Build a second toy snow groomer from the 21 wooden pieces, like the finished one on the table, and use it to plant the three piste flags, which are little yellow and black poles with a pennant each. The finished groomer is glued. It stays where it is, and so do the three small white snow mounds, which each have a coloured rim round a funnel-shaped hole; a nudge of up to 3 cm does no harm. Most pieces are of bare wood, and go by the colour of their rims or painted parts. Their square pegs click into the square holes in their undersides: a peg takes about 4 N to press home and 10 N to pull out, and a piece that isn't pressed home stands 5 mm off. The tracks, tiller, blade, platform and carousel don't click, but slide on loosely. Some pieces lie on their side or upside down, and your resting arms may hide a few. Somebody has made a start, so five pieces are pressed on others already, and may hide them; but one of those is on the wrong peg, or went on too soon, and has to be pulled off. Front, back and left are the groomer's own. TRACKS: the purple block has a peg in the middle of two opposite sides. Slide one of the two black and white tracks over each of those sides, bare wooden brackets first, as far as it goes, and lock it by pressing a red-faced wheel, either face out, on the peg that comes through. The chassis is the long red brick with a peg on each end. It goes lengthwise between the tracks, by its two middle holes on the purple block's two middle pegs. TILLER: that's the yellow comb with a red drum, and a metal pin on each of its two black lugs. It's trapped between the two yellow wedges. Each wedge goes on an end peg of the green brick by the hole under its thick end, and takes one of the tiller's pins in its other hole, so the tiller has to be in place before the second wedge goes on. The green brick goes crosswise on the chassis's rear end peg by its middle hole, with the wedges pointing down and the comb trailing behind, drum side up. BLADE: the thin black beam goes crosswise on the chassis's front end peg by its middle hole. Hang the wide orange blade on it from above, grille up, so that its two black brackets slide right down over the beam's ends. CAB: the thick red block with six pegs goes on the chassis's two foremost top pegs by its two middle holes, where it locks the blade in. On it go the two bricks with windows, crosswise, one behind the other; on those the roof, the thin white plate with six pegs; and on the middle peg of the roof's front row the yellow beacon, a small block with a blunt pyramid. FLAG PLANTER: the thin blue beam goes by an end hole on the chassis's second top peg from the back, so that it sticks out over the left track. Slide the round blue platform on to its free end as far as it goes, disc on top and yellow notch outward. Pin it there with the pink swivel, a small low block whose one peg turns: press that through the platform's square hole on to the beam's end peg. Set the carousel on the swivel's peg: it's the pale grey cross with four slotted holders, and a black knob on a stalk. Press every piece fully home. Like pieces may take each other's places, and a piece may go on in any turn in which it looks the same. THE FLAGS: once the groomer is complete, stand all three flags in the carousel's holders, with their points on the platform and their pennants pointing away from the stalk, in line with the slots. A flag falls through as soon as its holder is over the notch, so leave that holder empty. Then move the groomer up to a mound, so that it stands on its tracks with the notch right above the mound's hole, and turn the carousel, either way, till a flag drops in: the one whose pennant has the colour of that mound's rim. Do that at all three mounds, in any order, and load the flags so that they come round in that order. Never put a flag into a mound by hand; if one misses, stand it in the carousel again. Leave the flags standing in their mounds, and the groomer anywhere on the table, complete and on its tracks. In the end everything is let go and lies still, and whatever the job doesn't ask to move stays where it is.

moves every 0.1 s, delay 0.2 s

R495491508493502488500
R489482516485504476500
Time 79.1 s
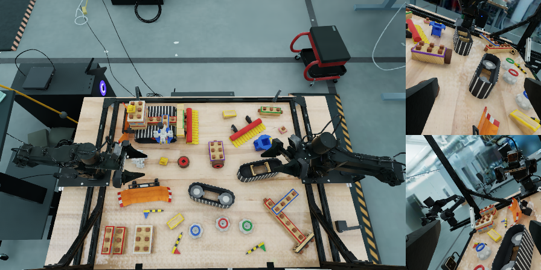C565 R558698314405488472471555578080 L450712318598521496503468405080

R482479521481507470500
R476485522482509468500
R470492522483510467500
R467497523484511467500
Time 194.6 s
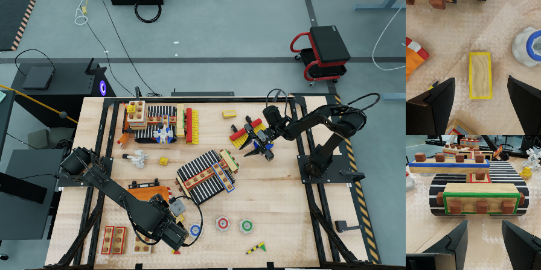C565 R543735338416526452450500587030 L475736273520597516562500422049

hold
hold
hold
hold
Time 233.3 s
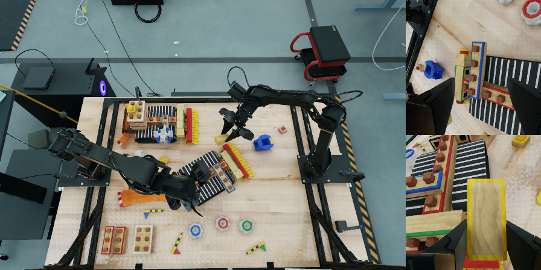C565 R524725347444560443450530581031 L503699294564576513434563459049

R511479438489488495490 L514498480521532504500
R512482437490489494490 L514500479521533503500
R513484437492489493490 L515500479520533502500
R511490437494489493490 L516505483517527501500
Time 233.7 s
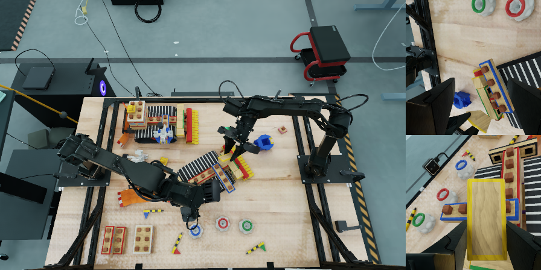C565 R527717322458553426440545566031 L509698286564576505424564511049

R508494437496490494490 L517509486514522501500
R504500444498493496490 L510507493507511501500
R501502453499496497490 L504502498503504500500
R498503465500498498490
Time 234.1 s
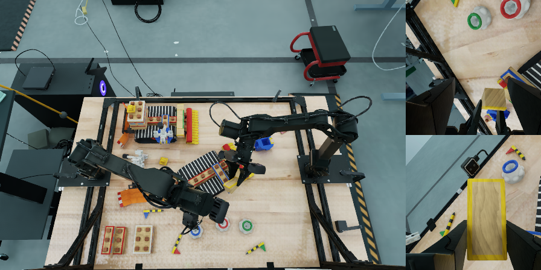C565 R531713294475550417436556553031 L515701279563577498434555552049

R497502473
R498501487
R500501496
hold
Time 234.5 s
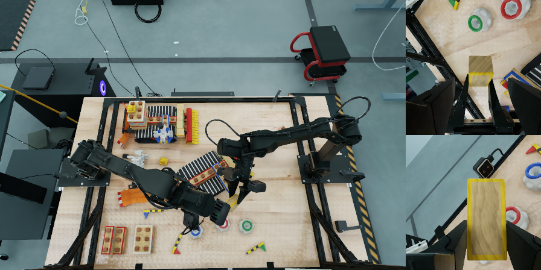C565 R530714283477551417436556552031 L515701279564577498434555551049

hold
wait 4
L508509500
L515518501
L518524501500501500500
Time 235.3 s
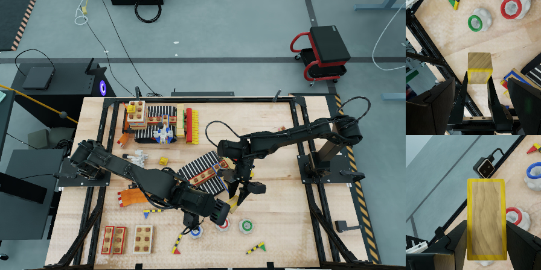C565 R530714283477551417436556552031 L515701279564577498434555551049

L517522501
L515518500
L513515499
L509511499
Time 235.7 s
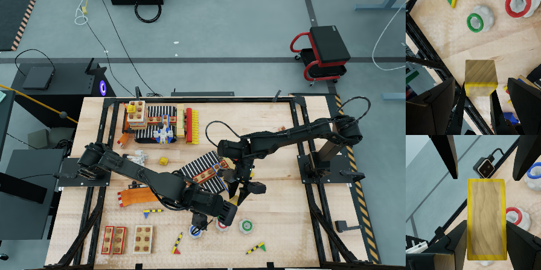C565 R530714283477551417436556552031 L522709279564577498435555552049

L507509499
L504504500
L502502500
L500501499500500500460
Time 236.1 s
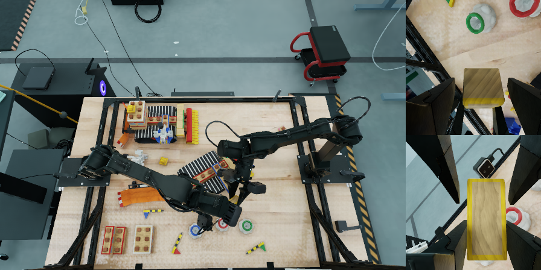C565 R530714283477551417436557552031 L525714279564577498435555552049

L500500500500500500460
L500500500500500500463
L500500499500501500470
L500500500500500500470
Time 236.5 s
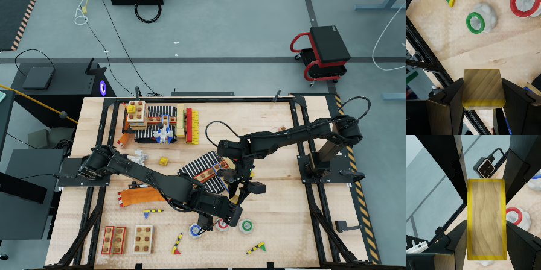C565 R530714283477551417436557552031 L526714279564577498435555552031

L500500500500500500470
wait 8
R500500500500499500519
R500501500500499500519
R499500500500500500517
hold
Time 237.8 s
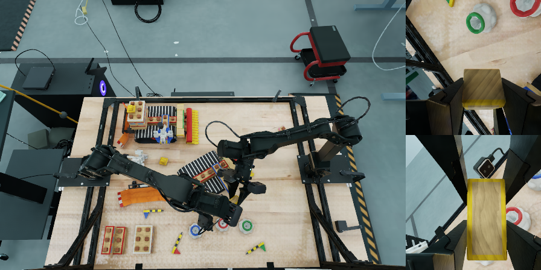C565 R530714283478551417435556552046 L526714279564577498435555552031

hold
hold
hold
R502496506
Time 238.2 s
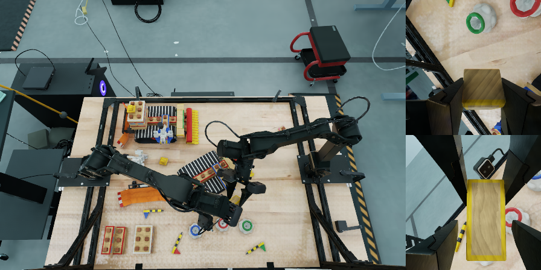C565 R530714283478551417435556552048 L526714279564577498435555552031

R504492513
R506487522
R507484528
R504489519
R501495506
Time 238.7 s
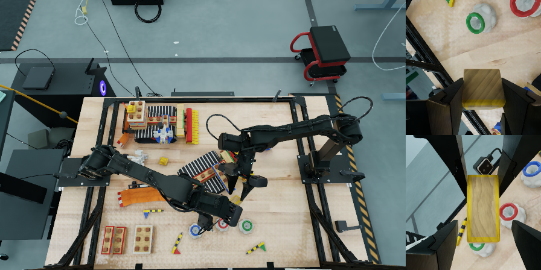C565 R532710291478551417436557552048 L526714279564577498435555552031

hold
hold
hold
hold
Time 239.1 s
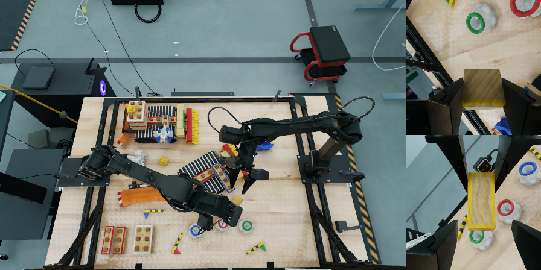C565 R532708292478551417436557552048 L526714279564577498435555552031

R501500505504506489500 L493505513
R502499510507512478500 L487510527499500501490
R502505512510518472500 L473514537496498502490
R503512511511520471500 L461515540494497503490
R502514511513522473500 L449512531489497504490
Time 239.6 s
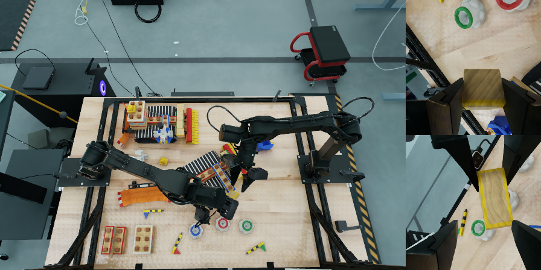C565 R533709295480562424458565564048 L520717288562578497434555550031

R503513512513523474500 L442509522486497504490
R503511513513525476500 L438500509483497504490
R503511515514526477500 L438494501481498504490
R504510516515527479500 L446477493481502503490
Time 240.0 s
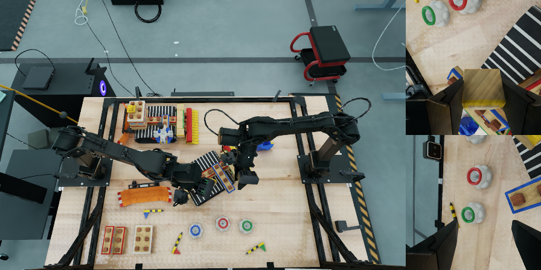C565 R534714299485579440499560580048 L501720298559580488429559539031

R504509517516528481500 L452466490481506502490
R503506518517529484500 L475450496486509498490
R503505519517530485500 L494442505491511496490
R503504520517531488500 L513442518495509495490
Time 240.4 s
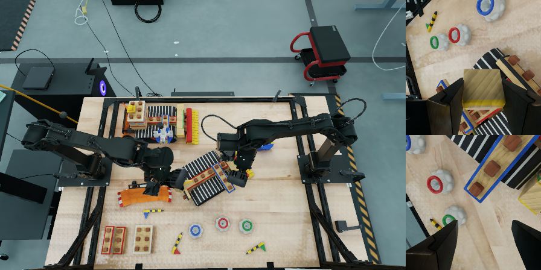C565 R535718306491593463545537582048 L481709296555576465428564525031

R504503521518531490500 L522448527496507495490
R503507519517526494500 L531463539494502498490
R502512516515522496500 L534473545493499501490
R501509509508512498500 L535491549490495506490
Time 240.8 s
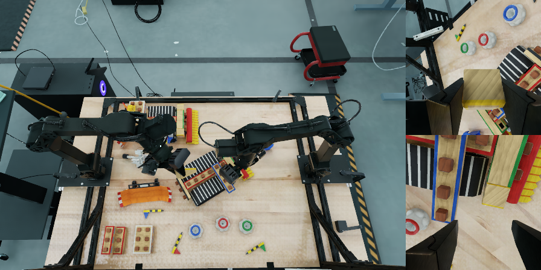C565 R537720314497599489579509561048 L487687304555569453435571527031

R500503503503504499500 L534500551488493508490
L532515550485491511490
L530524549483490512490
L527534544481489514490
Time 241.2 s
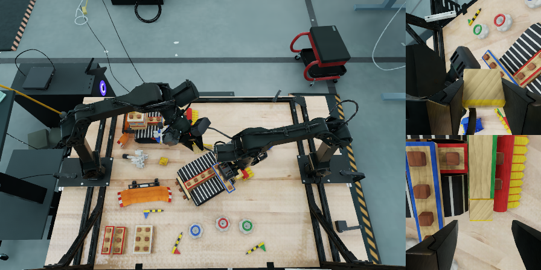C565 R537722317500600500587500549048 L502685326553566446426567508031

L524540541480488515490
L520547535480488516490
L518551531480488517490
L514555525479488518490
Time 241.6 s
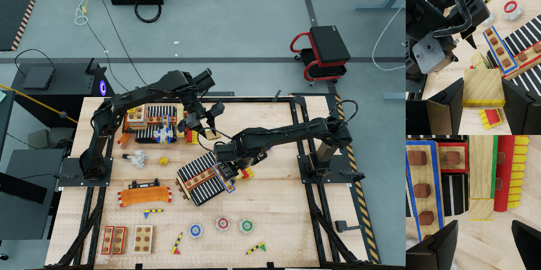C565 R537722317500600500587500549048 L511699340549562439415551483031

L511557521479489518490
L508552513483491516490
L505545508486493514490
L503533504489495510490
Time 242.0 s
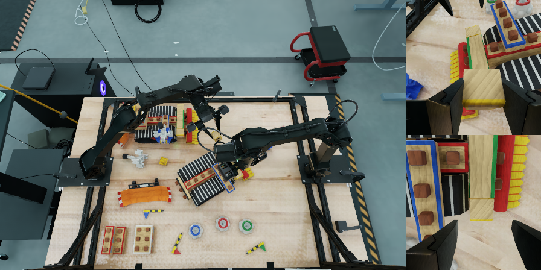C565 R537722317500600500587500549048 L517724350545555429411516457031

L501526502492496508490
L504518496495497505490
L508514489497498503490
L509509486
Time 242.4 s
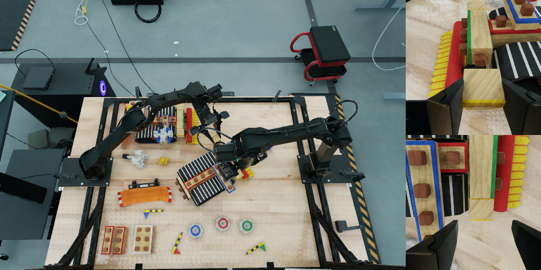C565 R537722317500600500587500549048 L518735351543552426413501450031

L509506486
L506501492
L502500497
hold
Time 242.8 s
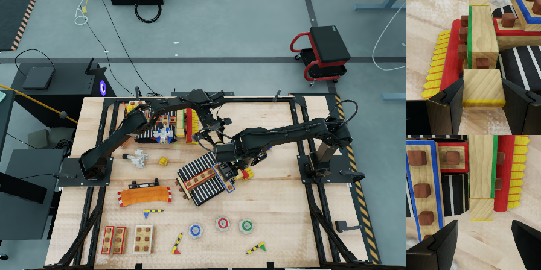C565 R537722317500600500587500549048 L521738346543551425413499450031

hold
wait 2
R500512500
R499523501499500501500
R500528500
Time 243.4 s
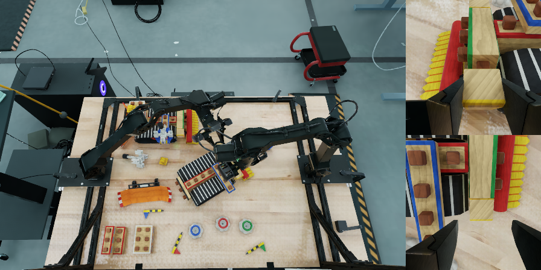C565 R537723317500600500587500549048 L521738345543551425414499450031

R500526500
R500522500
R499519500
R500514500
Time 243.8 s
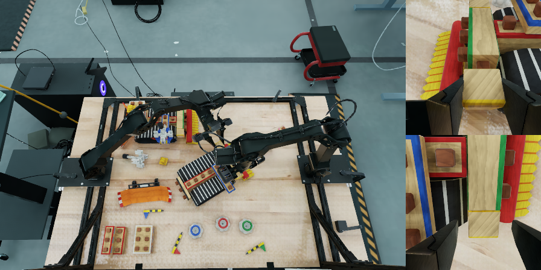C565 R537733317499600499587501549048 L521737345543551425414499450031

R500510500
R500505500
hold
R500501500500500500460
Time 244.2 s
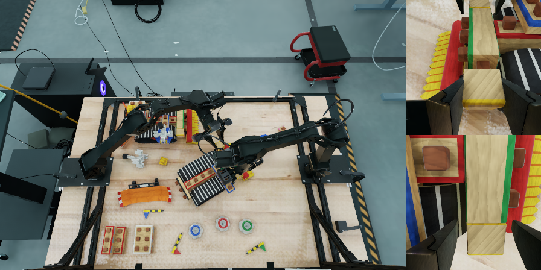C565 R537738317499600499587501549048 L521737345543551426414499450031

R500500499500500500460
R500500500500500500464
R500500500500500500470
R500500500500500500470
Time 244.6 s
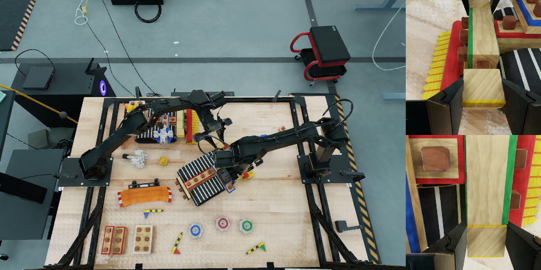C565 R537738317499600499587501549031 L521737345543551426414499450031

R500500500500500500470
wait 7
L499501498
L499502496500500499490
L499501496
hold
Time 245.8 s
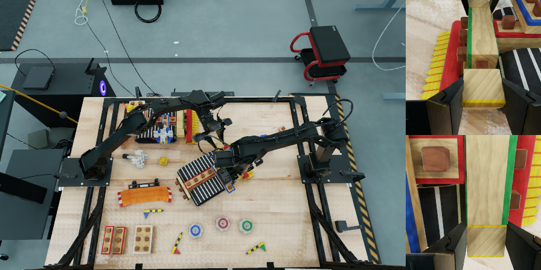C565 R537738317499600499587501549031 L521738345543551426414500450031

hold
hold
hold
L501500498
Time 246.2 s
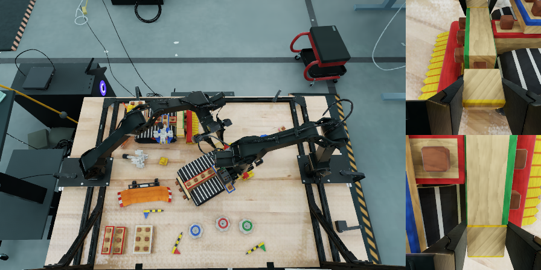C565 R537738317499600499587501549031 L521738344543551426414500450031

L502500496
R498500502 L503500496
R497500504 L504500495
R497499505 L504499493499501500490
R496500507 L505499490
R496500507 L504498489499501499490
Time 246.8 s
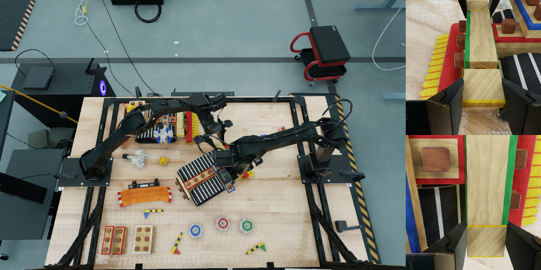C565 R537738317500600498587501549031 L522738343543551426414500450031

R496500507 L504498486498502499490
R496500506 L503498490
R497500505 L502498491
R500499499 L499500500500501500490
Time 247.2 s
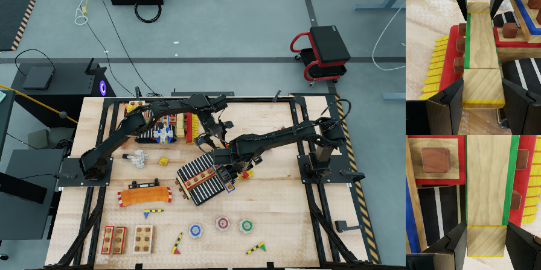C565 R537738318501600496587501550031 L523738342543551426414499449031

R504500493 L496502509501499500490
R503500495 L498501505
L499501502
hold
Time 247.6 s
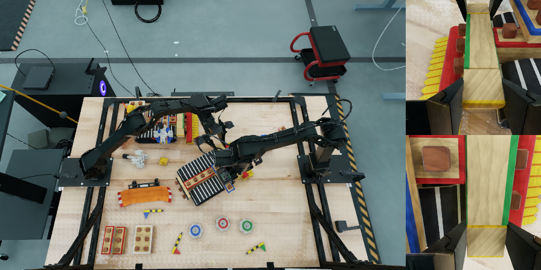C565 R537738317499600499587501550031 L522738342543550425413500450031

hold
R500500500500500500519 L499500501500500501519
R500500499500500500519 L499500501500500501519
R500500500500500500517 L500500501500500500517
hold
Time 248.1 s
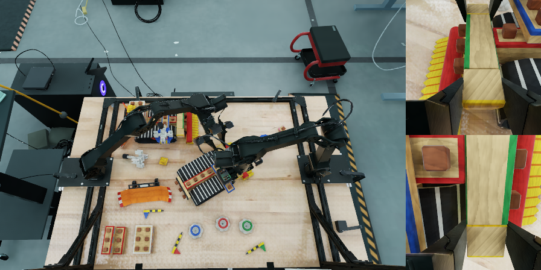C565 R537738317499600499587501549046 L522737342543550425414499449046

hold
hold
hold
R500492500 L497496506
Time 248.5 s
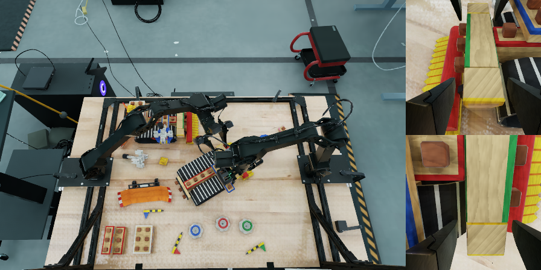C565 R537738317499600499587501549048 L522738342543550425414499450048

R500484500 L493493512
R500473499 L488487520
R501466500 L485484524
R500478500 L490489516
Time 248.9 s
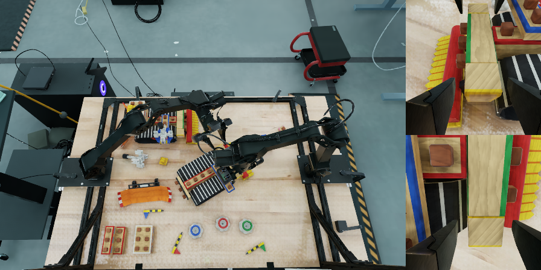C565 R537733317500600499587501549048 L520735347543550425414499450048

R499492500 L497496505
hold
hold
hold
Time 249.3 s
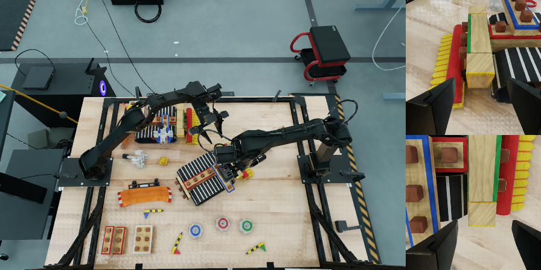C565 R537727317499600499587501549048 L517732351543550425413500450048

hold
hold
R505488502499501506500 L493491489503502503482
R512477503499502510500 L487480479506503505482
R519475505498502517500 L478477465510506507489
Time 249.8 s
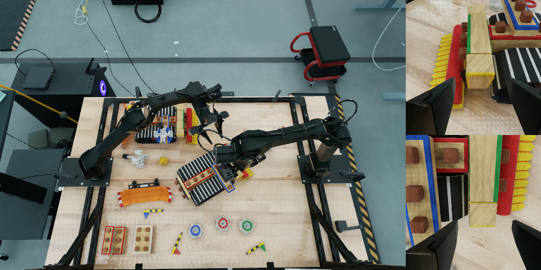C565 R537726317498600499587502549048 L517732350543551425413500450045

R524479506497502521500 L472480455512507509500
R522483506498502516500 L464485452513508510500
R517485504499501510500 L460488453514508509500
R508491502500500504500 L454491458514508508500
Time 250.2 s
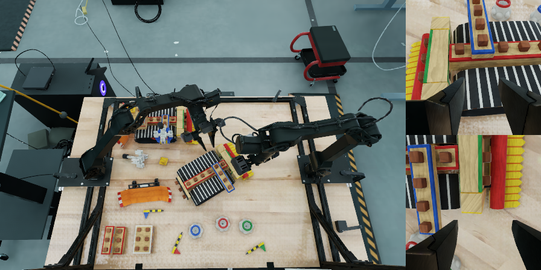C565 R545717319475597497586523546048 L508723336530565430410496458032

R503498501 L451494461515508508500
L447498466515507508500
L445499470516507507500
L441503476516507506500
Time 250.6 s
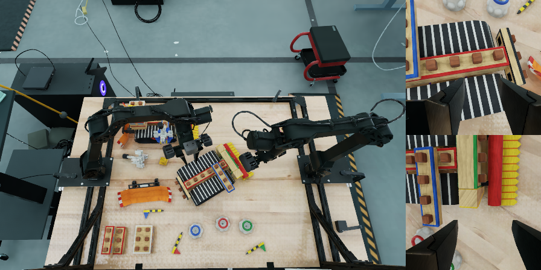C565 R548714320470595497584528545048 L489719319515580442406494468032

L440506480516508505500
L438511487516507504500
L439513491517507503500
L439518497517507502500
